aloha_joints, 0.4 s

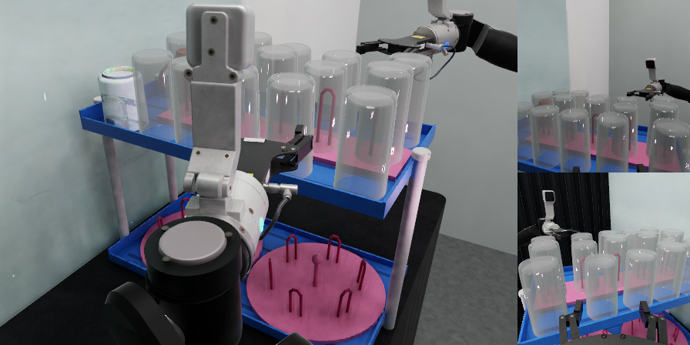R joints -1 68 13 -105 72 18 61, 395 -224 417, 35 94 0, 94 -35 0, 71. L joints 2 62 -20 -111 -69 27 -56, 397 181 421, 34 -94 0, -94 -34 0, 71. Camera 165 589 631, 44 -75 -49, -86 -50 0
[0.033, 1.086, -0.356, -1.935, -1.196, 0.477, -0.978, 1.00, -0.015, 1.193, 0.231, -1.827, 1.258, 0.308, 1.073, 0.98]

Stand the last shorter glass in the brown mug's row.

done
